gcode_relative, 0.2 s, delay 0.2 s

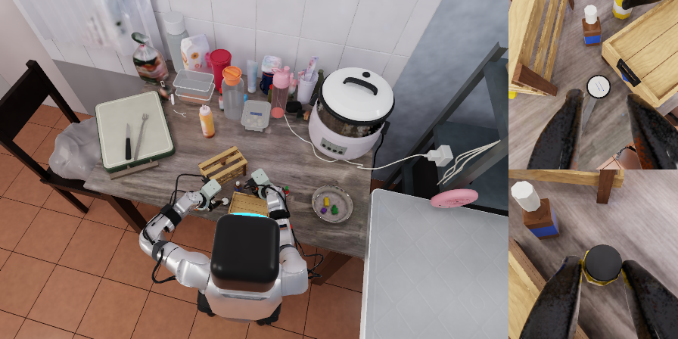R 416 -15 43, 56 43 -70, 62 -78 2, 32. L 334 131 86, 47 -48 -74, -74 -68 -3, 35. Camera -176 -20 1191, 51 1 -86, 6 -100 2

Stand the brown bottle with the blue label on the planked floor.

T1 G91 G1 X0.6 Y0.4 Z0.1 A-0.2 B-0.2 C0.0 S0.0
T2 G91 G1 X12.3 Y-8.8 Z-2.8 A-1.3 B-1.6 C2.8 S36.5
